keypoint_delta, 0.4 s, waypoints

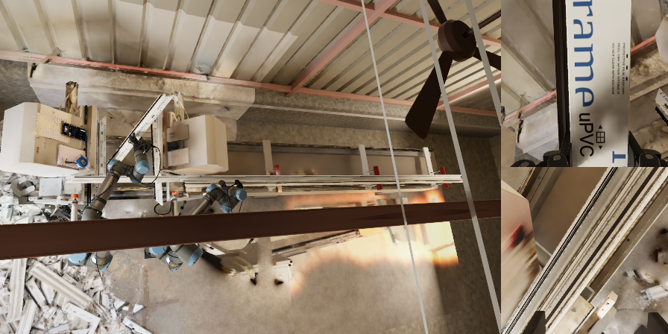R 660 2196 448, -15 94 31, 61 34 -72, 87. L 30 2123 750, -16 49 86, 89 45 -9, 46. Camera 2652, 36 90 26, 93 -38 0

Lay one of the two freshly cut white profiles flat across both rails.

R500500500500500500500500500 L487624552461548442530593433
